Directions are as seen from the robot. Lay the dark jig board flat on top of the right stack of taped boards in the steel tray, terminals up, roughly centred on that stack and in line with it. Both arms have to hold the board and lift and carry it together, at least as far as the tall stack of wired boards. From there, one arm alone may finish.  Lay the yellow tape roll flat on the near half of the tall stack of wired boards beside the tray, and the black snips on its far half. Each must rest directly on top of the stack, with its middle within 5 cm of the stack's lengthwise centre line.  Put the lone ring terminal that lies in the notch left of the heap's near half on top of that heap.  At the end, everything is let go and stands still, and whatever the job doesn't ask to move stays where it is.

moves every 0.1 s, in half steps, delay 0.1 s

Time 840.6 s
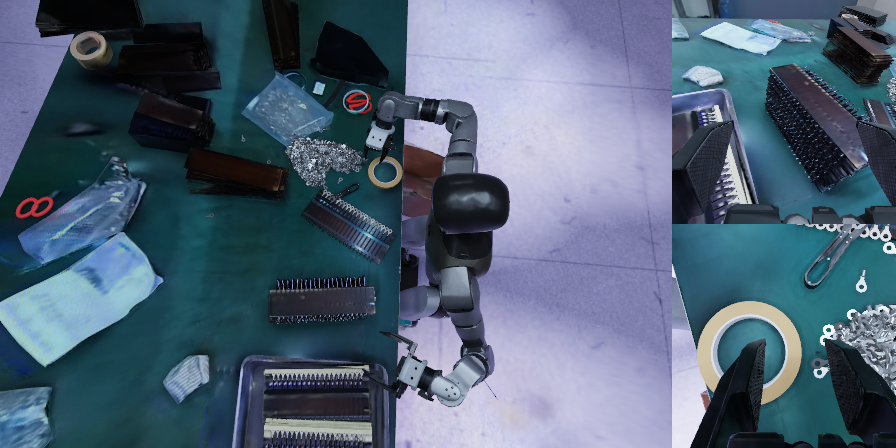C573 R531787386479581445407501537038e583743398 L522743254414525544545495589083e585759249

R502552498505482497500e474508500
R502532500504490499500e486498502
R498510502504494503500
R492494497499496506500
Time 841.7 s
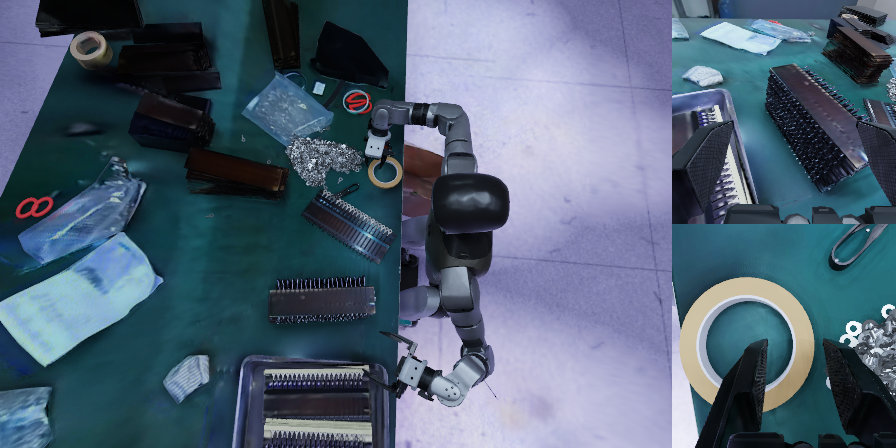C573 R532797386490584446403505525035e578746398 L522743254414525544545495589083e585759249

R490490497499498506500
R492492497
R494494497
R494494499
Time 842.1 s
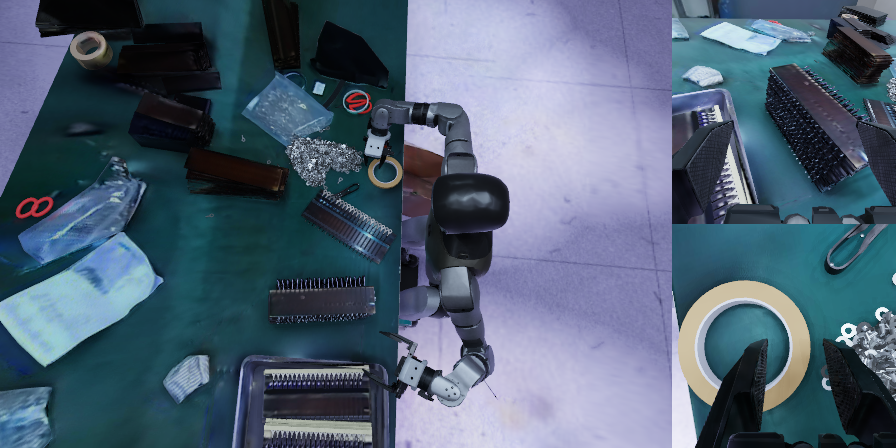C573 R532796386489583446403504525035e578745398 L522743254414525544545495589083e585759249

R494496499
R496496499
R496496499
R496496499
R496496499
R496496499
R496496499
R496496499
R496496499
R496496499
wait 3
R496516499
R494532499
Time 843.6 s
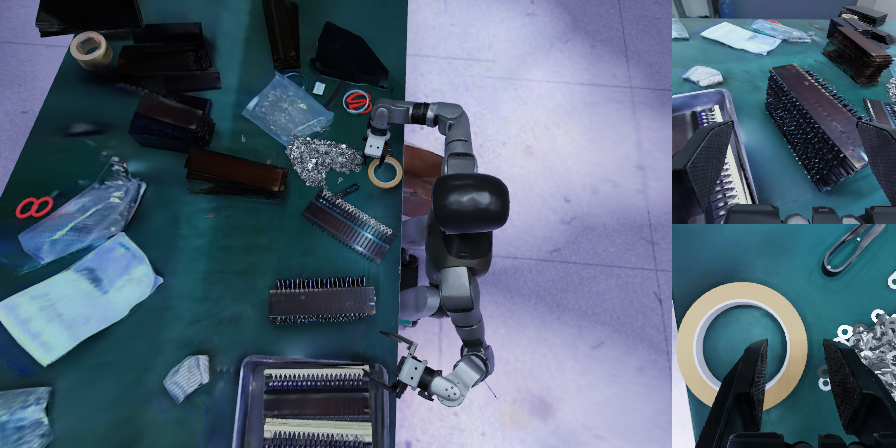C573 R531796385488583445403502525035e578746398 L522743254414525544545495589083e585759249

R498542502
R506544503
R508536503
R508532503e490502499
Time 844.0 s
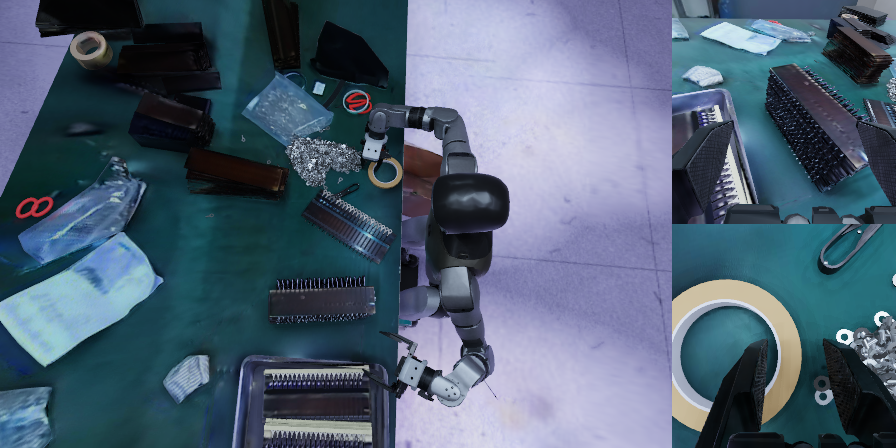C573 R529801385487582445403501525035e576749397 L522743254414525544545495589083e585759249

R508522503e494498501
R508514501
R508512499
R508512499
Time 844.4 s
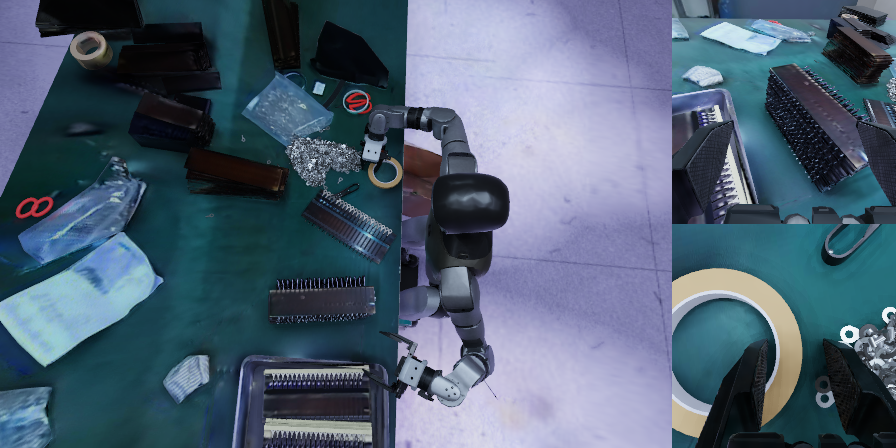C573 R529803385487583446403501523035e575749397 L522743254414525544545495589083e585759249

R508512499
R508512499501502496465
R508512499501502496465
R506512501501502496479
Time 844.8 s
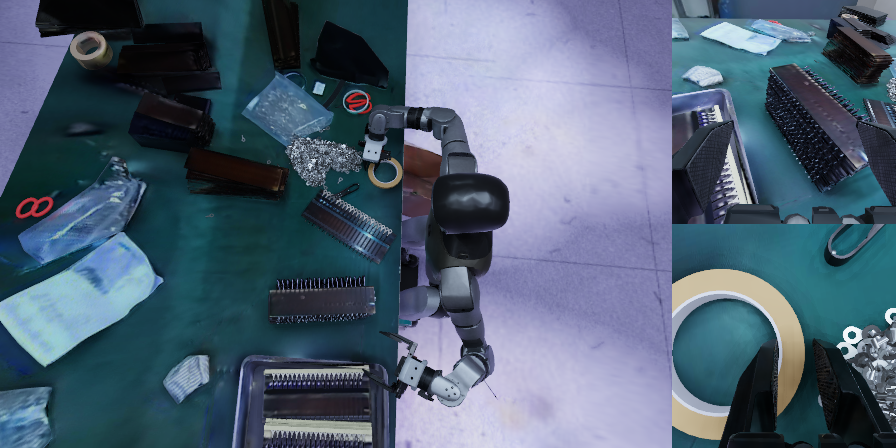C573 R530803385489583445403502523019e575749397 L522743254414525544545495589083e585759249

R504512501500504498484
R504512501500504498484
R504512501500502498484
R504500501
R504490501
R500470486
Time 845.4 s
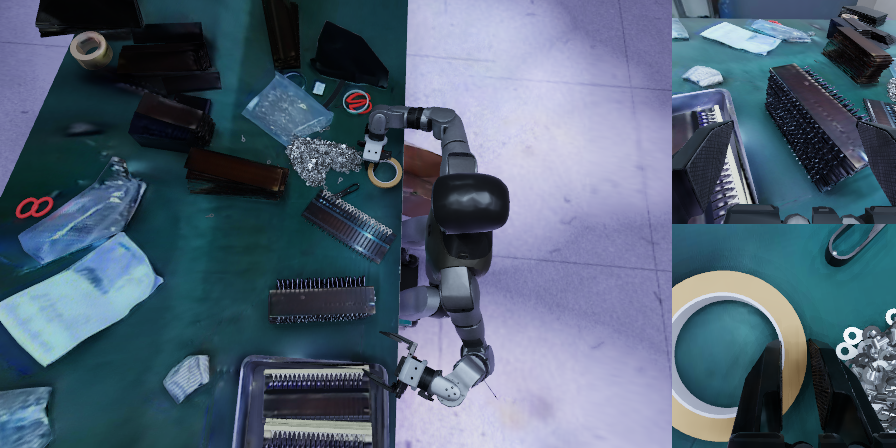C573 R530803385488583445403501523016e575748397 L522743254414525544545495589083e585759249

R494450471500500498490
R487440448498496498490
R481436431498494498490
R476438408499492496490e479466507
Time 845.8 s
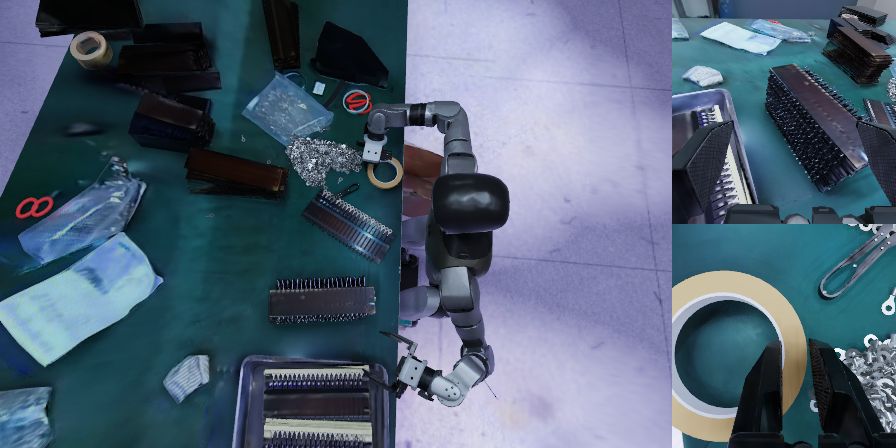C573 R529795381489583446402501521016e577744399 L522743254414525544545495589083e585759249

R472440393499490496490e461478503
R474448379499488494490
R478456378499488492490
R480460378501490492490
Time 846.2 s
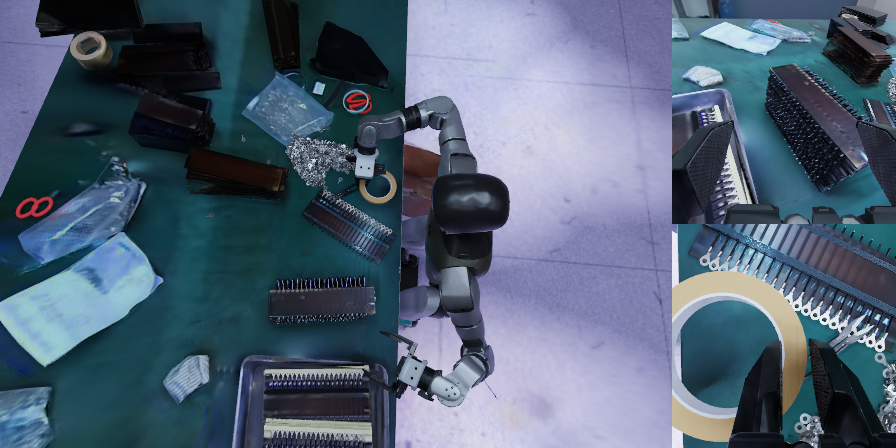C573 R521781361492583444401498511016e568740399 L522743254414525544545495589083e585759249

R482466380503492490490
R480468382504494488490
R475470386506496489490
R473472389507498491490
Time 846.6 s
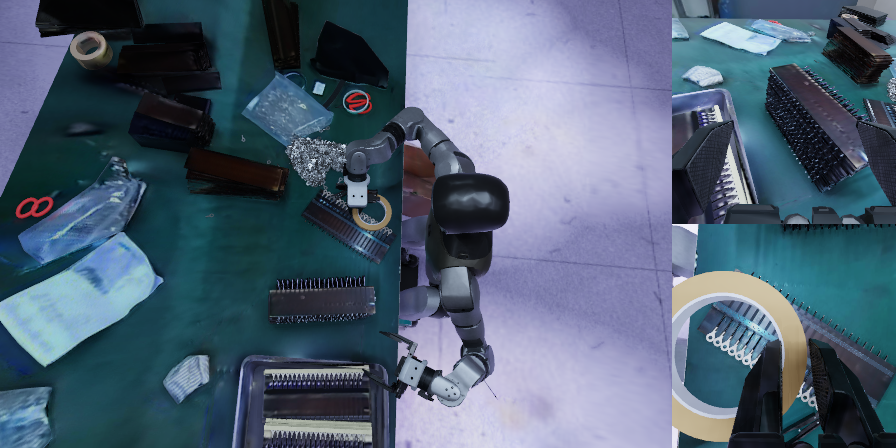C573 R516771337499582442400499500016e549741391 L522743254414525544545495589083e585759249

R467474388507500493490
R459478387507502495490
R455480387506504497490
R451486386506506499490
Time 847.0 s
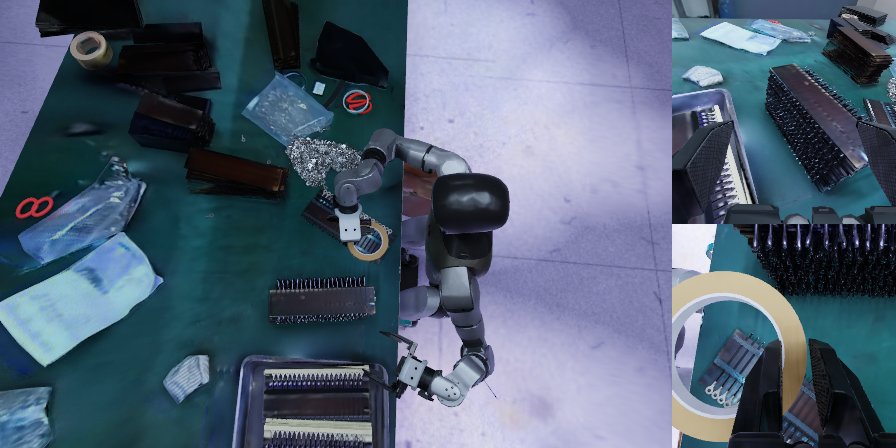C573 R513765317505582443400502494016e533739376 L522743254414525544545495589083e585759249

R450490382506506499490
R448500390506506501490
R449506398505504505490
R455514417505504505490
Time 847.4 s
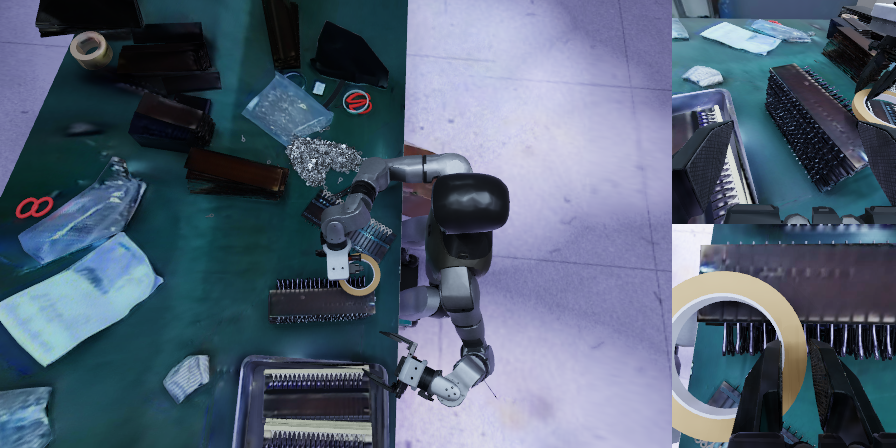C573 R506763292508582444400505494016e526733351 L522743254414525544545495589083e585759249

R461518430505502505490
R469528461503502506490
R478534485503502506490
R486522498503502506490
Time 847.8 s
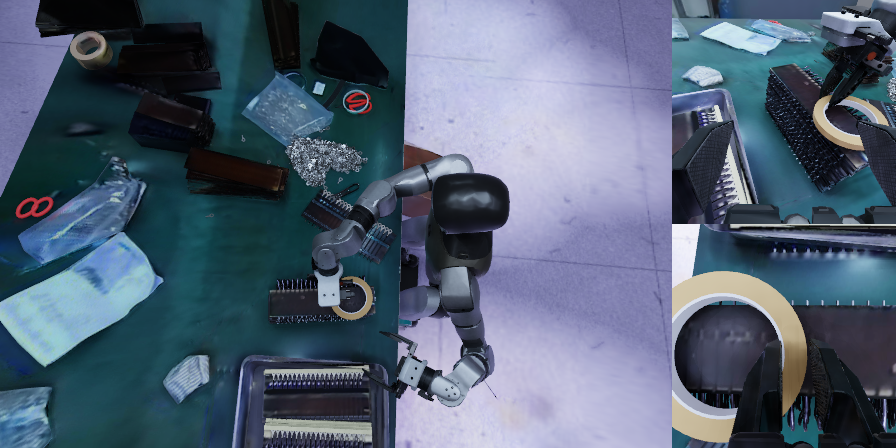C573 R501766280507582444400505495016e529730337 L522743254414525544545495589083e585759249

R494510497505498507490
R496502497505498507521
R496502497505498507521
R498500500505498507517
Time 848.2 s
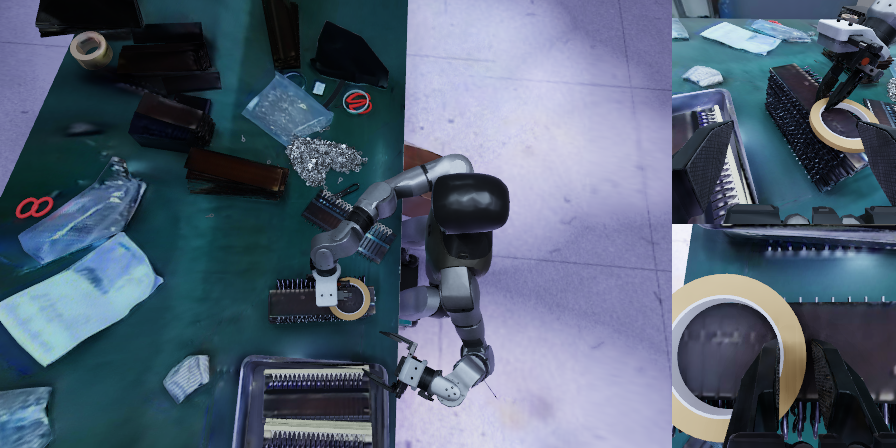C573 R501768280507582443400505495019e529731336 L522743254414525544545495589083e585759249

R498500500507498507500
R500476518507500507500
R501454538505502507500
R511456570505504505500
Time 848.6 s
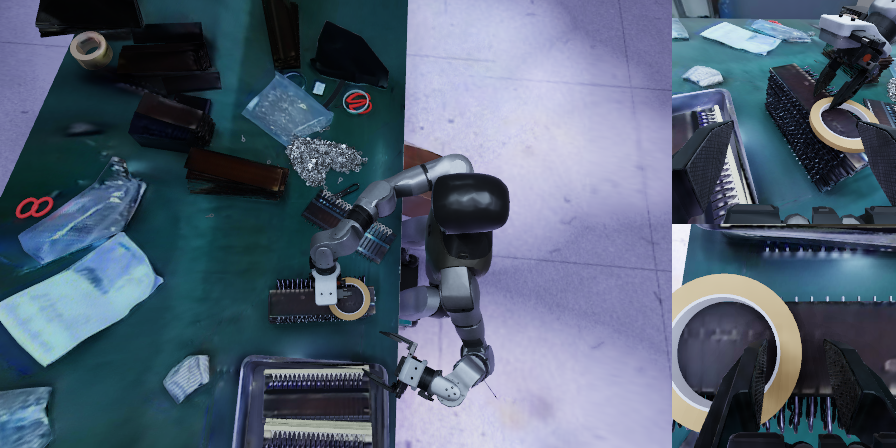C573 R499766282505582443400503496036e528731339 L522743254414525544545495589083e585759249

R522472588504506503500
R532490607500508502500
R537498614497508504500
R536508618495514505500
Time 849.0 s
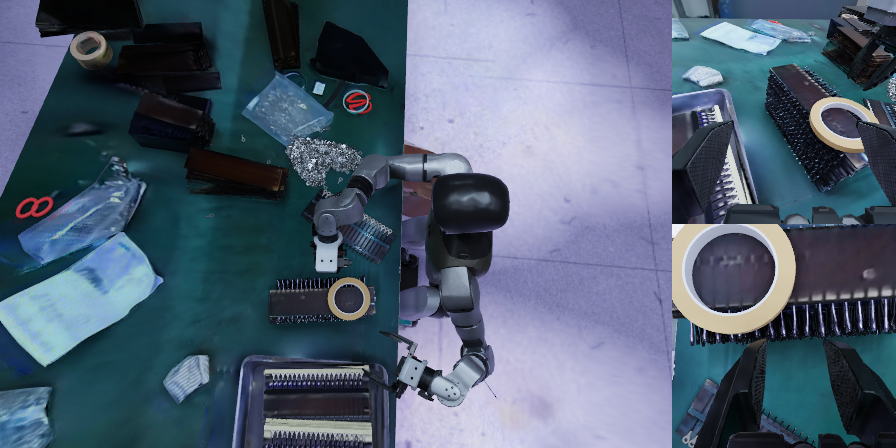C573 R500762301500582443400502504036e527733358 L522743254414525544545495589083e585759249

R532516617495518505500
R528526617491524507500
R522530616488528511500
R517536609486534512500
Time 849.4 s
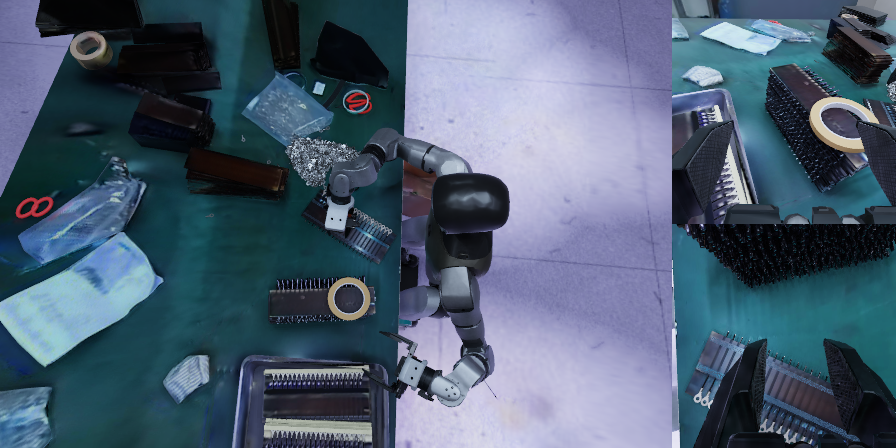C573 R506769326491580441402504519036e537743379 L522743254414525544545495589083e585759249

R508536600486536516500
R503536595483542518500
R499536597483546520500
R495534594485546520500
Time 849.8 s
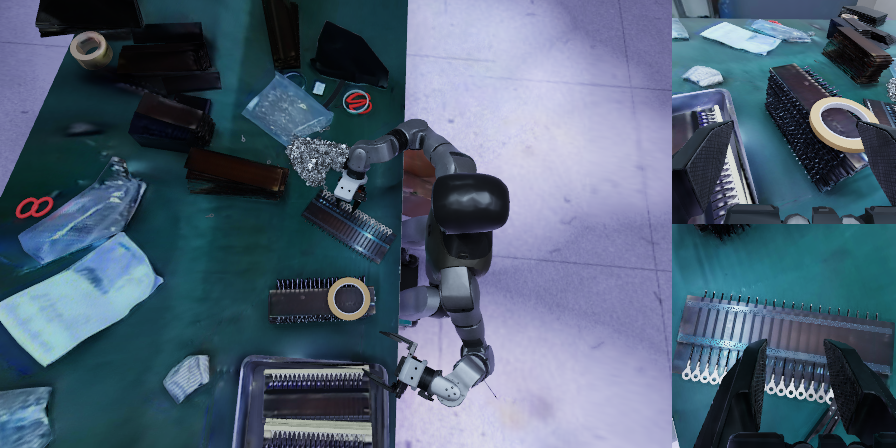C573 R509778343477576439409505541036e556752391 L522743254414525544545495589083e585759249

R491534592487546520500
R489538583489544519500
R492544576492540515500
R491546553496528512500
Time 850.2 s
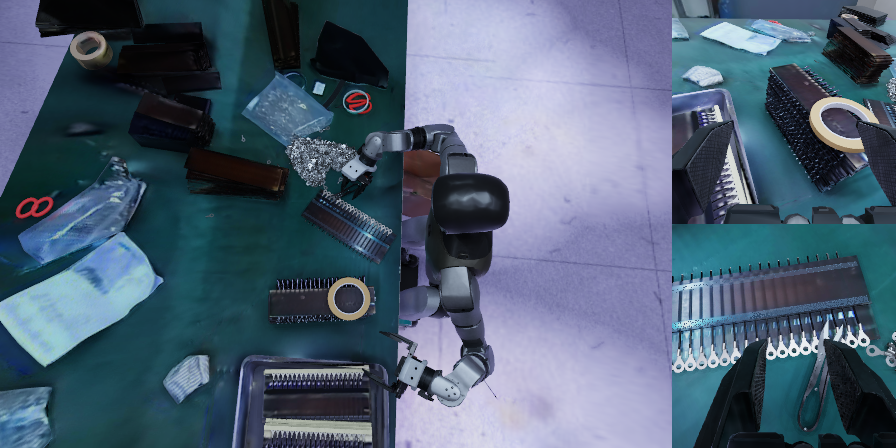C573 R510787359455568442424505565036e575758391 L522743254414525544545495589083e585759249

R493550535499516508500
R496534518501506504500
R501522506
R502510498e501510490
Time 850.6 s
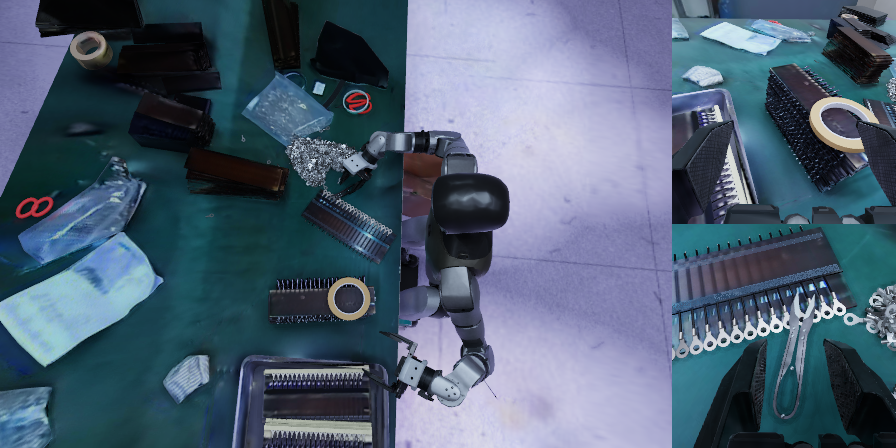C573 R509794367443563447434503575036e580762388 L522743254414525544545495589083e585759249

R503508496
R502506498
R502504500
R502504498
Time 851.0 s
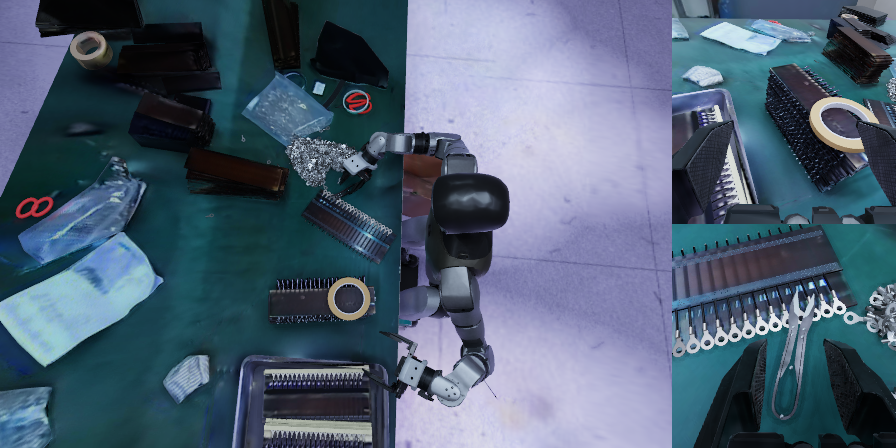C573 R509795367443563447434502575036e580763387 L522743254414525544545495589083e585759249

R502504498
R502504498
R502506498
R502504498
R502504498
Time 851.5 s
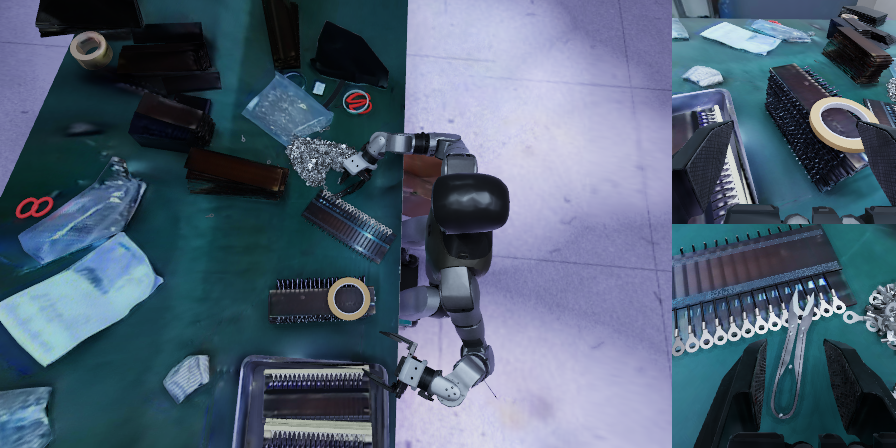C573 R509795367443564448434502575036e580763387 L522743254414525544545495589083e585759249

R503504496
R503502496
R501502496
R502502498
R502504498
R502504498
R502504498
R502504498
R502504498
R502504498
R502504498
R502504498
R502504498
R499520496500498498500
R495534493500494498500
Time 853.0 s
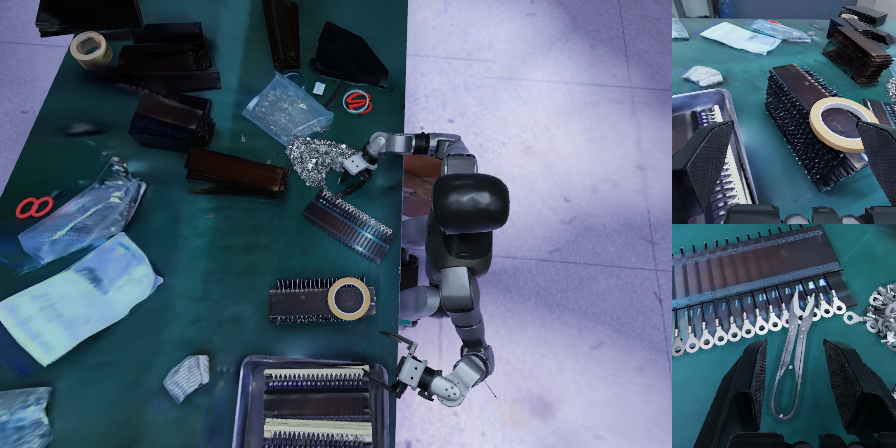C573 R509795367443564448433502575036e580763387 L522743254414525544545495589083e585759249

R493538495500492500500
R493532495500492502500
R497526495
R499522496
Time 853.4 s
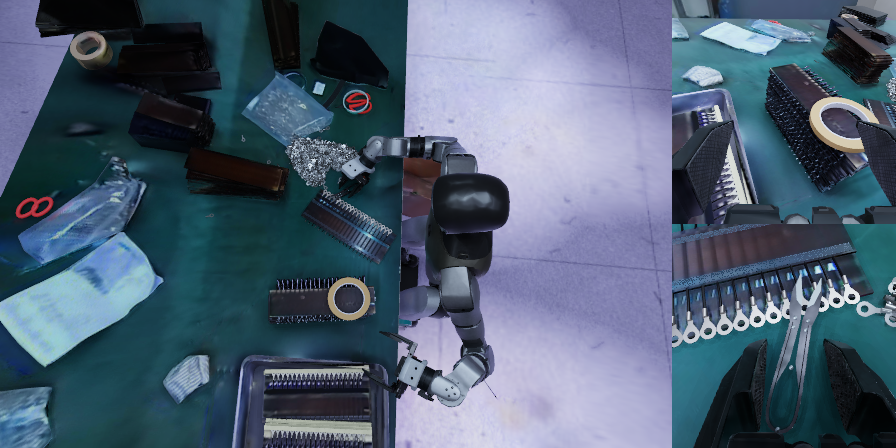C573 R508801366446564446432503573036e578764386 L522743254414525544545495589083e585759249

R498512498 Le510494499
R500510498 Le510494499
R504510499
R504508499
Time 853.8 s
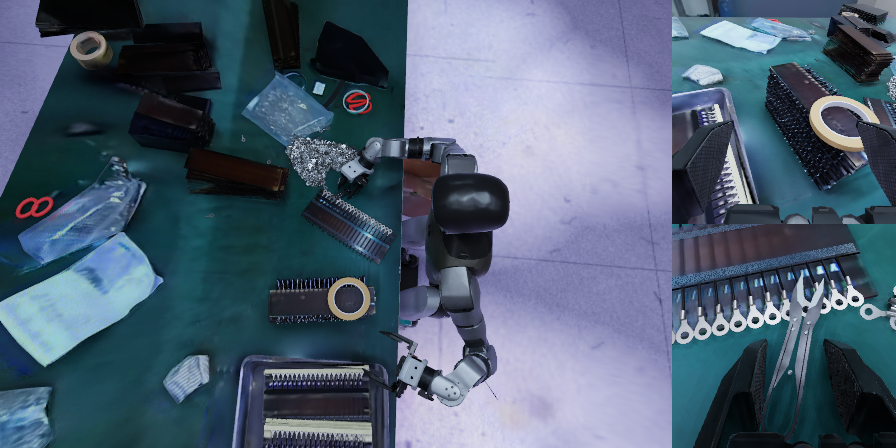C573 R507802366445563445430502572036e577765385 L522743254414526544545496589083e586759249

R504508499
R504510499500500498463
R504510499500500498463
R504510503502502498477
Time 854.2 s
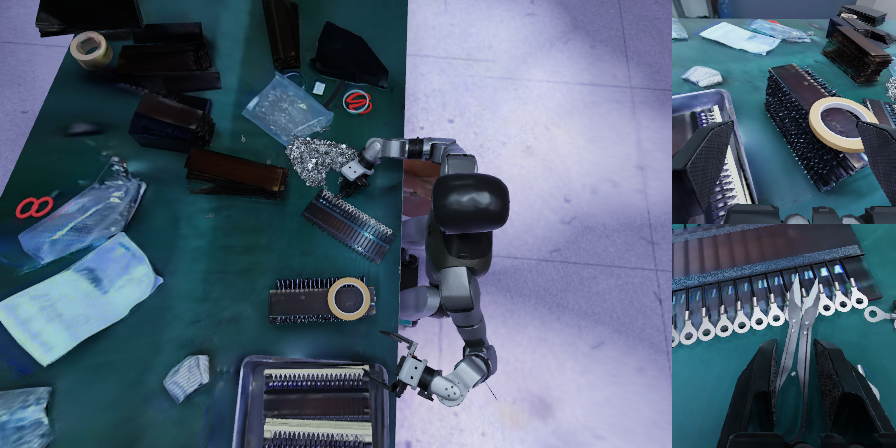C573 R508802365446563444429502571018e577765385 L522743254414525545545496589083e586759249

R503510505503504496487
R503510505503502496487
R503510505503502496487
R503498505
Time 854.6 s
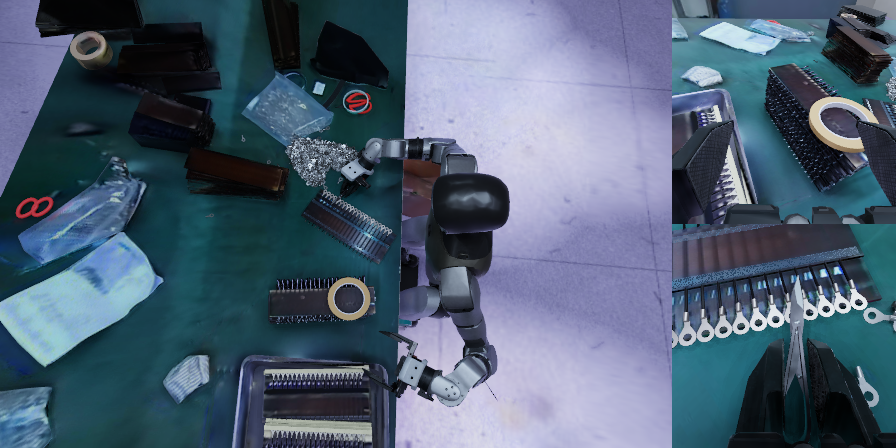C573 R507802365445562444430502571014e578765385 L522743254414525545545496589083e586758249

R505486505
R500462488500498498490
R492440471500494500490
R481422445498488500490
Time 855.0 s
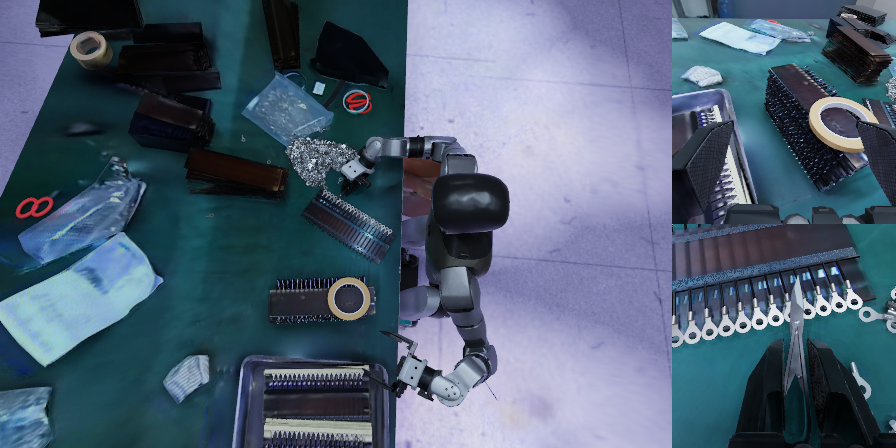C573 R508801366446565446430502571014e578764386 L522743254414525545545496589083e587759249

R479418431498484500490
R479422406496478497490
R479428390497476495490
R474432379499476494490
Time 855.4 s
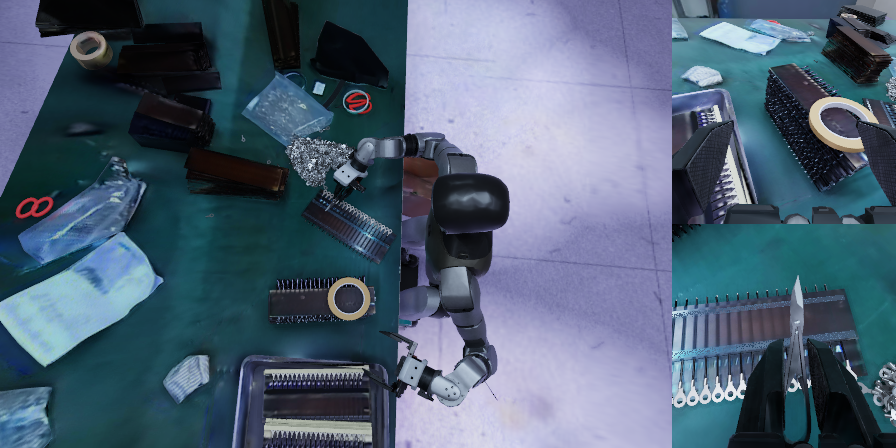C573 R502784352451563440422500563014e567762387 L522743254414525545545496589083e587758249

R474440377499476492490
R474448377501478492490
R474452379501480492490 Le510494499
R470464381503486492490 Le510494499
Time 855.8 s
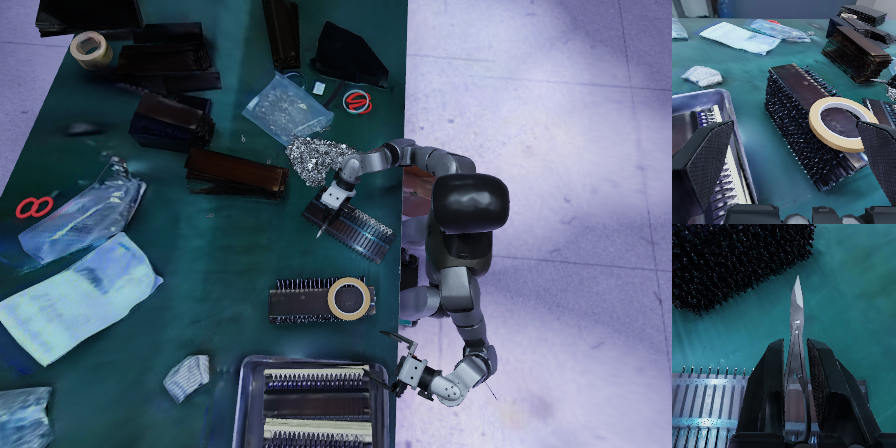C573 R496770329461562432413500550014e547758379 L522743254414526544545496589083e587758249

R464470380503488492490
R460480377505490495490
R454484379505494497490
R454496383504496499490
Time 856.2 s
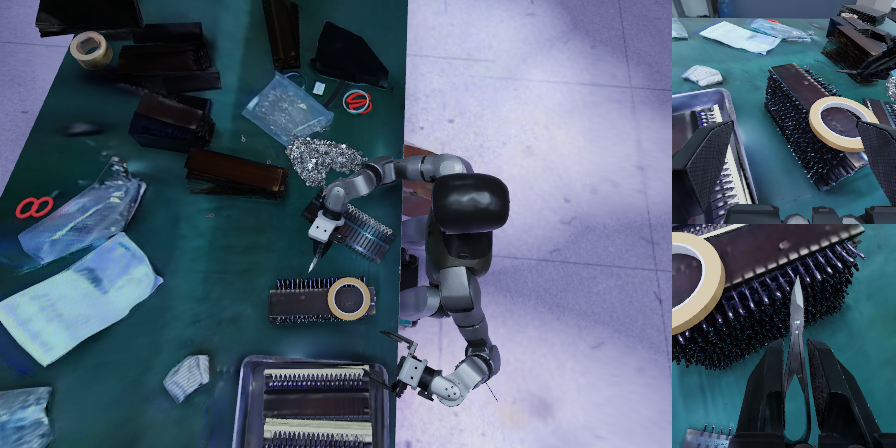C573 R491763306470563428409503541014e533751363 L522743254414526545545495589083e588758249

R453502389
R456512407504498503490
R460516422
R470524454
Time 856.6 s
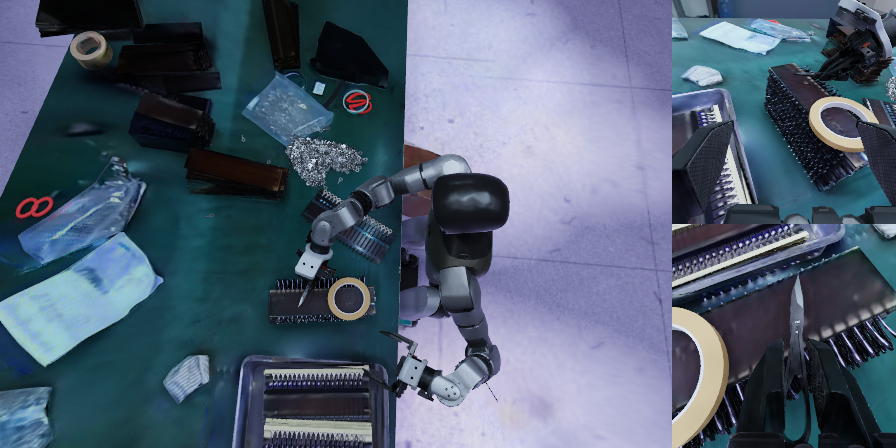C573 R485764286473565429408505539014e529744346 L522743254414525545545495589083e588758249

R481528475
R489514490501498508490
R497506494501498506490
R500504498504498503526
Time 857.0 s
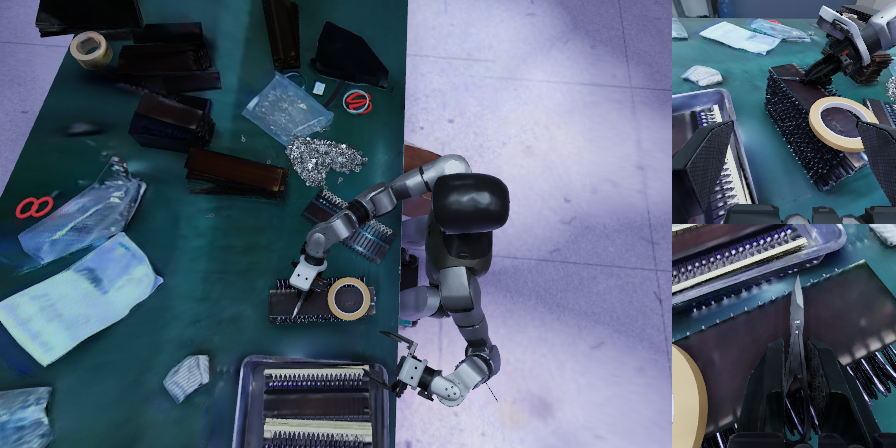C573 R482767282472564428408504538014e529741341 L522743254414525545545495589083e588758249

R500504498504498503526
R503504496504498501519
R505502495
R511478512
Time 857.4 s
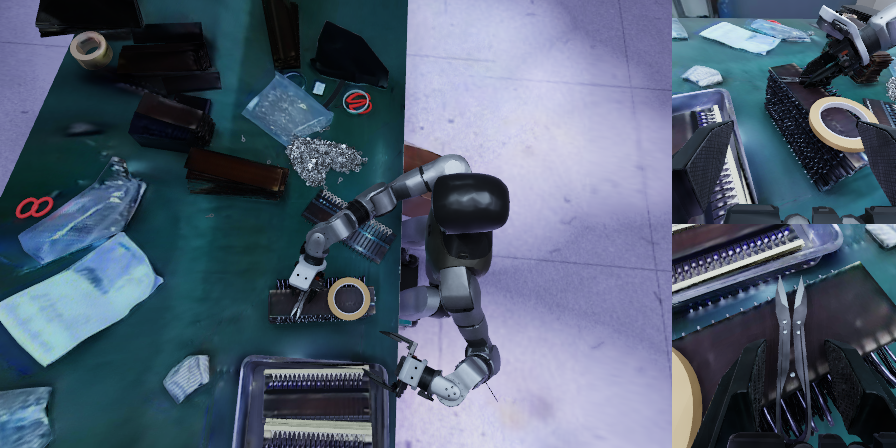C573 R481768282471563428408503539038e529742342 L522743254414525545545496589083e588758249

R518456529
R533452553504498501513 L490510513498508500488
R545462567502498500513 L483520524494514501488
R557478583502496500522 L465536546488526502481
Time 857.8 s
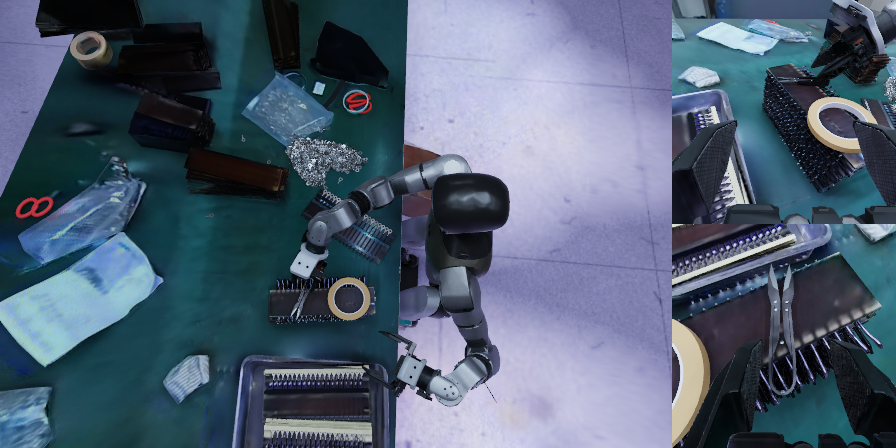C573 R483763290470565430409502541046e529743348 L522744256415525547547496588075e587758249

R564484590502496502516 L453546564482536502487
R566494596502496502524 L449546578477542503481
R568504596500496502517 L449542580475540503486
R563516598500496500510 L451534578475538503480
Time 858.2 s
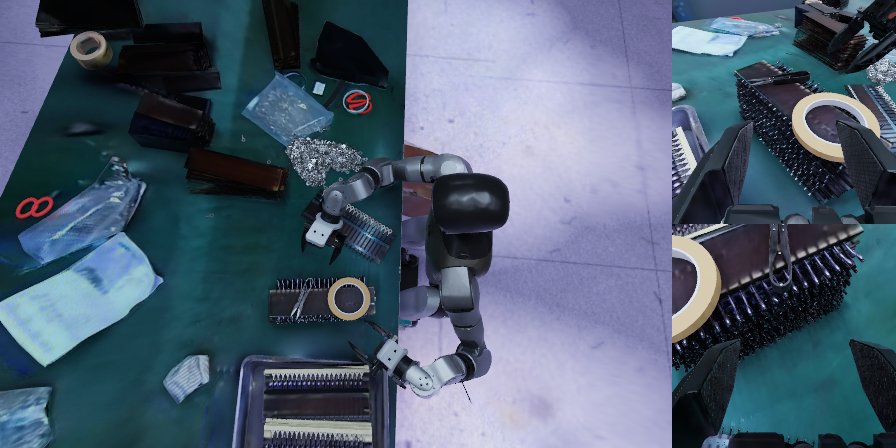C573 R492764310469567432410502543075e533750364 L514750266426528561565504576051e581760248

R559522597500498500500 L453530576475536503487
R556532594502500500500 L455524575476534501481
R550538590501500504500 L458520573475532503487
R547542587501500506500 L462516571473532502481
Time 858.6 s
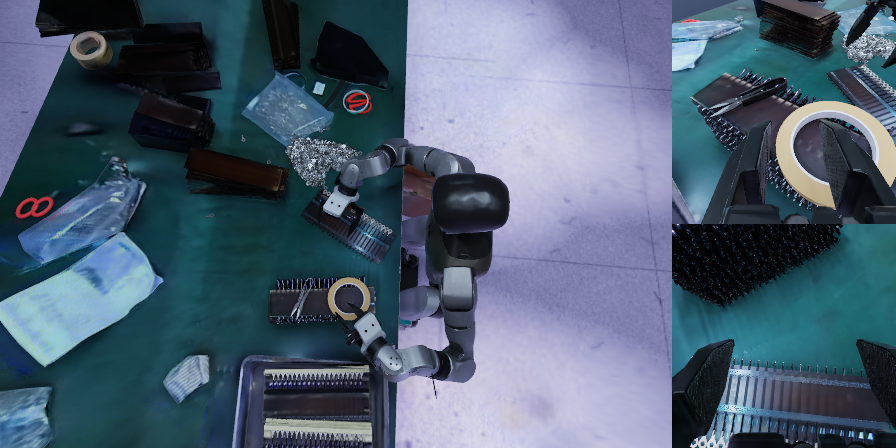C573 R503772330470570435412505547081e546755381 L506754280441535572580515558027e571758245

R542546589501502506500 L464516570475530503486
R535546584503502508500 L468516568473528502482
R527548580503504508500 L470516569473528502489
R518548575505506509500 L473518565471528502500
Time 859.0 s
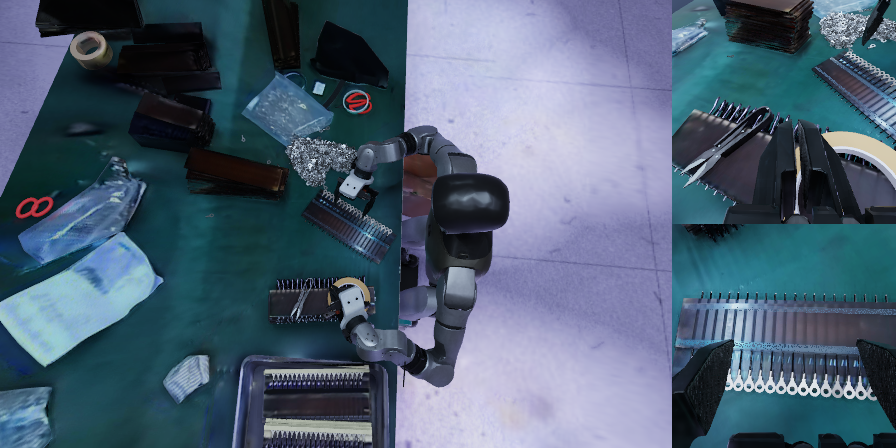C573 R512782345470572437413507549081e564758390 L500756291453544577588523541002e559754243

R515550571505506507500e561492510 L475520563471526502500
R506548547505502507500 L479526562469526502500
R500548530503500506500 L482528560469526504500
R496528512501500506500 L486536559467526504500
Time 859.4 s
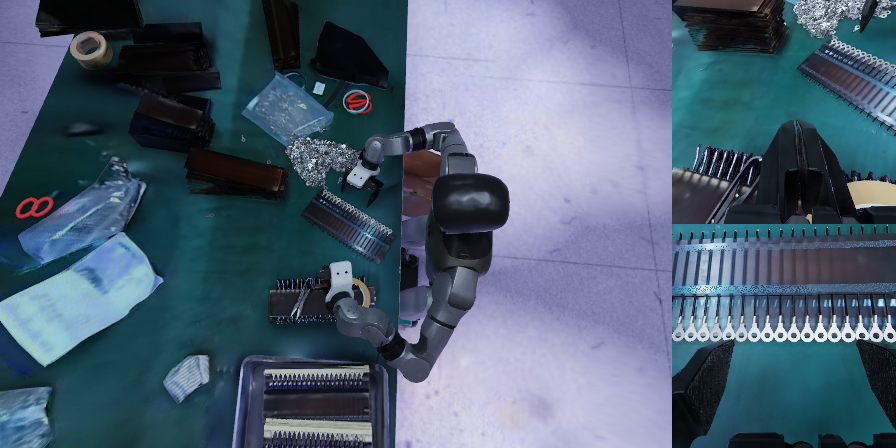C573 R516794358467573440416505553081e576757392 L496758305468556576594530517000e544748247

R497514506 L488540557467526504500
L492546557465528505500
L492550555465528507500
L497560554464530509500
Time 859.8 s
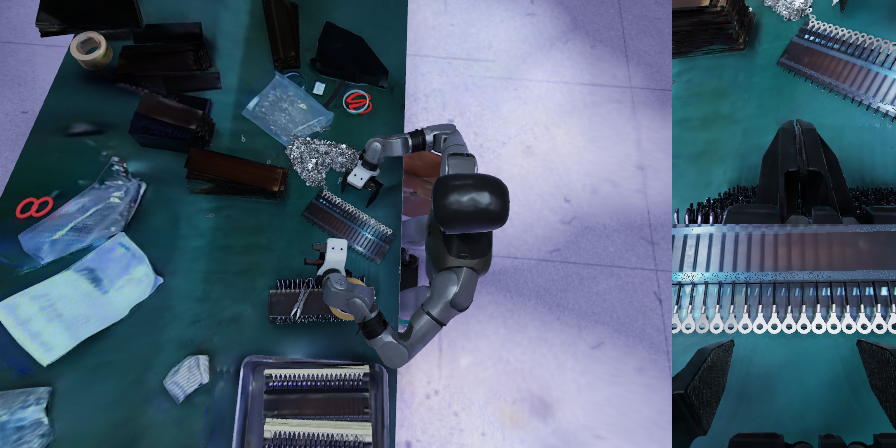C573 R516797359466573441416504554081e577758391 L495765315479568570595532497000e534746253

L499566552462530511500
L503580553462532513500
L505586551460532515500
L506586543464530515500
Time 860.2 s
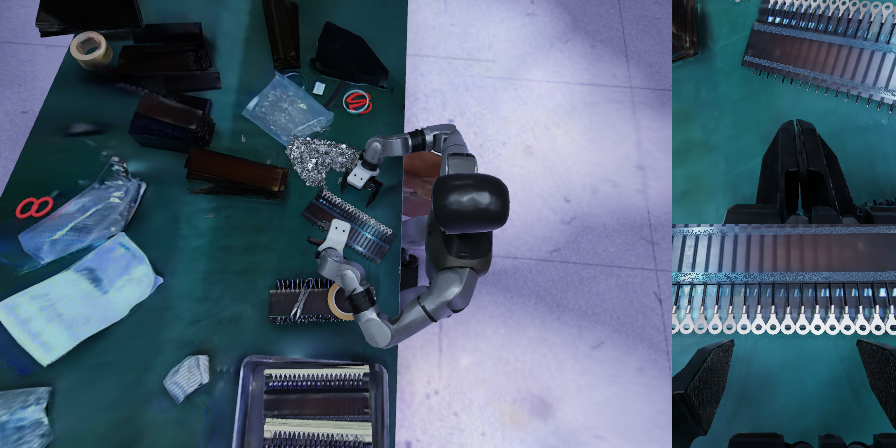C573 R516797359465573441416503553081e577758391 L497778325491582557591530472000e527746264

L501578536468526516500
L496558526476520513500
L493540521482516514500
L488514513490508511500
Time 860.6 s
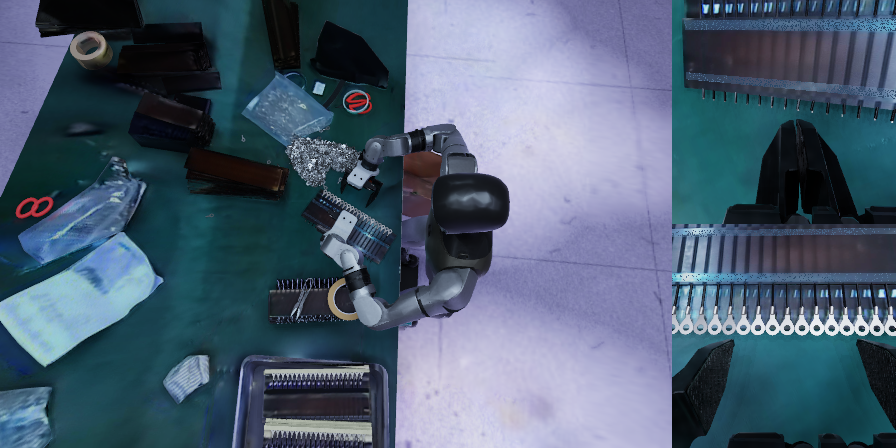C573 R516796359465573441415503553081e577758391 L501796332497592540583524450000e524750275

L486496510497506510500
L485484508501502510500
L486480510503502508500
L486478510503502508500
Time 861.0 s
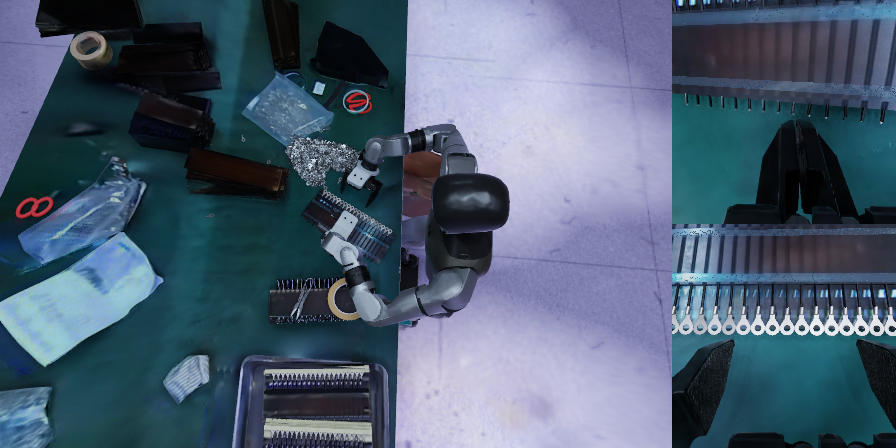C573 R516796359465573441415503553081e577758391 L501799332497593536582523447000e524751277

L488480511503502508500
L488480511503502508500
L488478511503502508500
L486480510503502508500
L486480510503502508500
L486480510503502508500
L486480510503502508500
L486480510503502508500
L486480510503502508500
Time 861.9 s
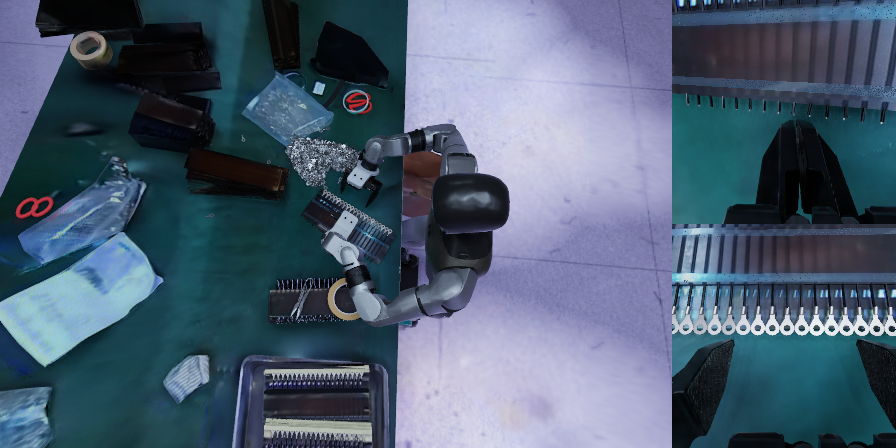C573 R516796359465573441415503553081e577758391 L501799332496593536581524447000e524751277

L491484509503502506500
L495488507
L497492506
L497494504
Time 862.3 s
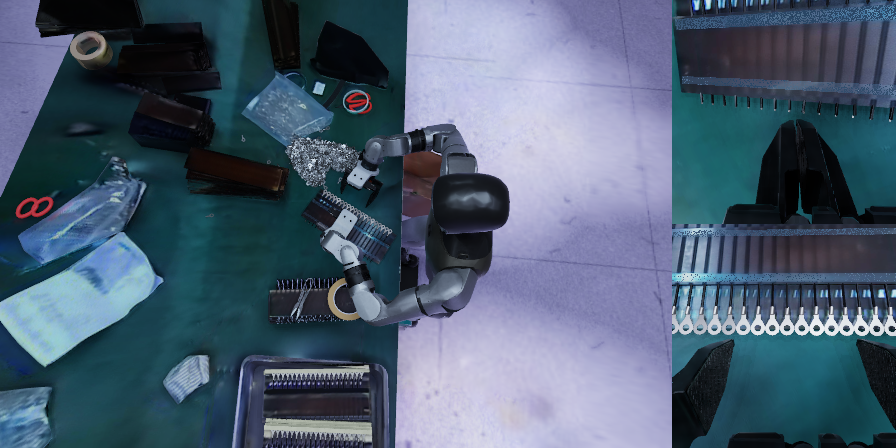C573 R516796359465573441415503553081e577758391 L500797333494593537581526447000e524750277

L497494504
L497496504
L499496504
L498496502
L498496502
L498496502
L498496502
R500514498 L496510501495500493500
R498530498 L492524501488500486500
R498534498 L490528497487498488500
R498530500 L495528493491498491500
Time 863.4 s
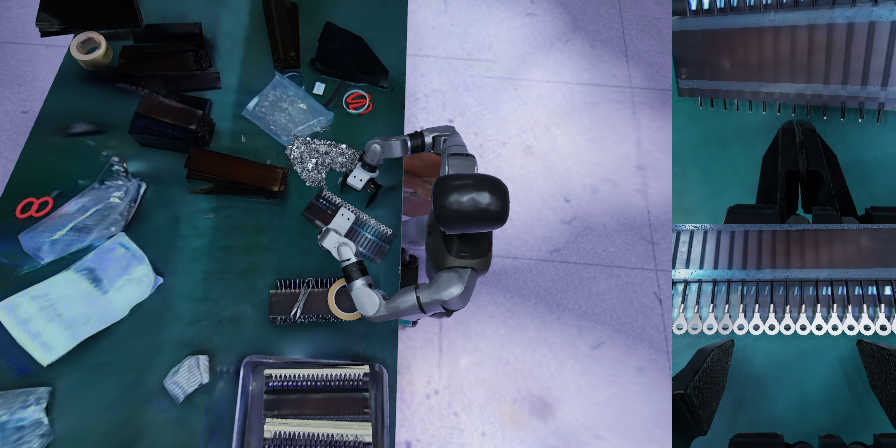C573 R516798358465572440416503553081e577759391 L499798334496594535581523446000e523750280

R500524500 L499522494497498495500
R500520500 L502522498
R500512500 L502514498
R504512501 L502508500
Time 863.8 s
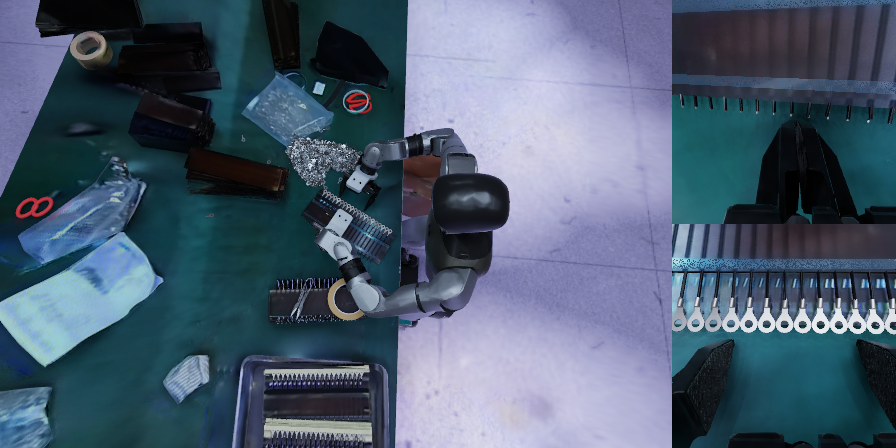C573 R515802358464572440415502553081e576761390 L498802333499595532582519446000e524751282

R506510501
R508510501
R508510501
R508510501
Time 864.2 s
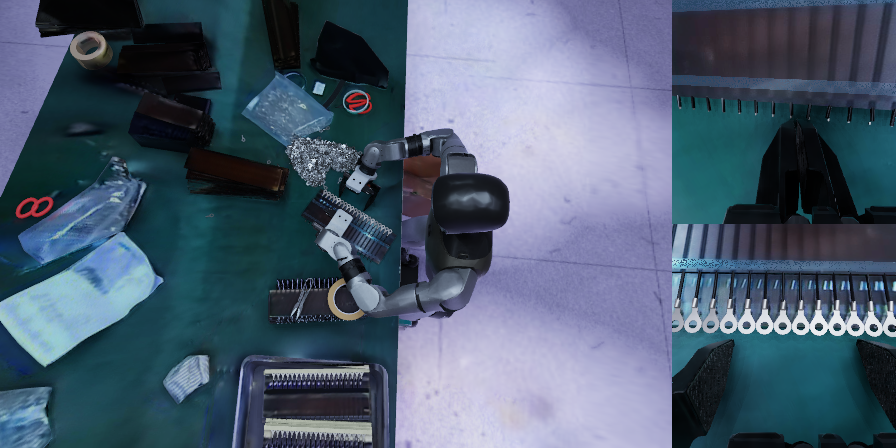C573 R515803358464572440415501553081e576761389 L498803333499595532582519446000e524751282

R508510501
R508510501
R506508501 L502498500
R505504497 L505492505
R501504492498502498500 L512494516
R498504486494502499500 L517494525
R495502481492502501500 L516494530504502499500
R493500479490500503500 L521494537508506497500
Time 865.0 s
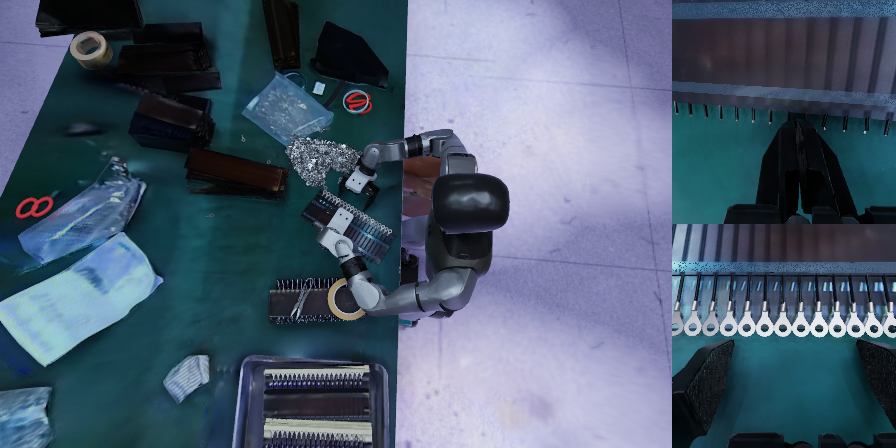C573 R514802358464571440415501553081e576761389 L499803334499595530583517447000e524751283

R493500475487500504500 L528494546513508494500
R492498473485500506500 L535494555517510492500
R494498473487500506500 L535494553517512494500
R496498473489498505500 L540494550515516494500
